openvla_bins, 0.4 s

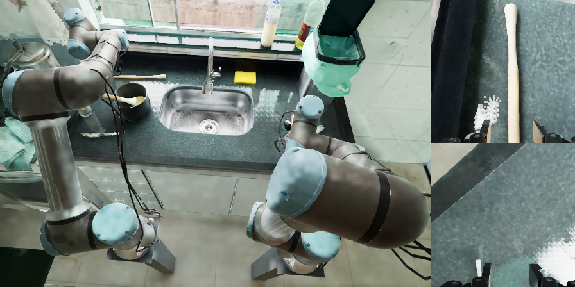R 339 -25 1049, 17 27 95, -73 -62 31, 45. L -482 -387 1259, 23 35 91, 0 93 -37, 50. Camera 968, 2 -52 -85

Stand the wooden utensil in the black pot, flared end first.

139 131 129 128 131 125 131 128 128 128 128 128 128 146
